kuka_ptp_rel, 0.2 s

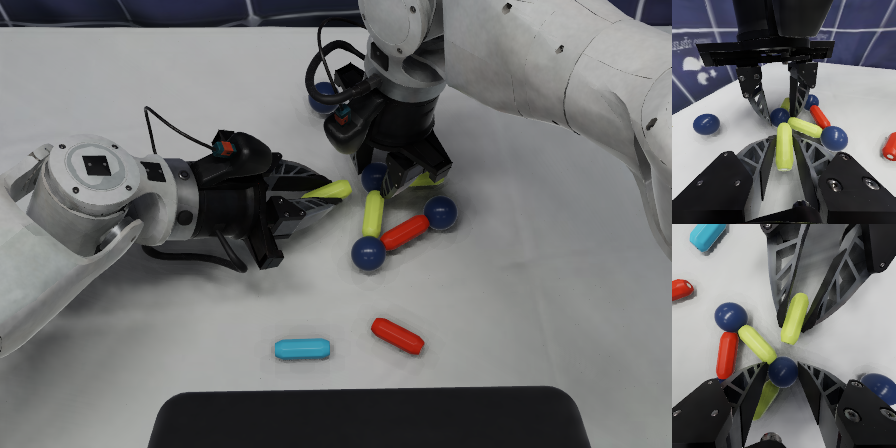R joints -11 -82 -18 -44 16 -8 67, 494 -22 26, -13 16 -98, 77 64 1, 34. L joints 56 -49 -31 -79 -34 6 -35, 463 35 36, 30 -81 -50, -94 -35 1, 19. Camera 4 3 854, 46 2 -89, 1 -100 -2

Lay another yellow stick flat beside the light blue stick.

R: GRIP(21.5)
L: PTP_REL {A1 -0.49, A2 1.67, A3 -0.26, A4 -1.90, A5 -0.42, A6 0.64, A7 -1.40}
L: GRIP(5.6)
